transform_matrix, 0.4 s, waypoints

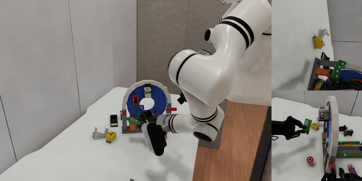R 218 -92 137, 62 33 -71, 45 -89 -2, 15. L 338 80 102, 72 -56 -41, 39 -17 90, 18. Camera 117 763 515, 32 -88 -37, -94 -34 0
right matrix: 0.639 0.452 0.622 0.218 0.310 -0.892 0.330 -0.092 0.704 -0.018 -0.710 0.137; gripper: 0.015
left matrix: 0.575 0.393 0.718 0.338 0.812 -0.166 -0.560 0.080 -0.101 0.905 -0.414 0.102; gripper: 0.018

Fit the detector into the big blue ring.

right matrix: 0.641 0.452 0.621 0.218 0.310 -0.892 0.330 -0.092 0.703 -0.019 -0.711 0.136; gripper: 0.014
left matrix: 0.567 0.429 0.703 0.305 0.761 0.054 -0.647 0.039 -0.315 0.902 -0.296 0.098; gripper: 0.000
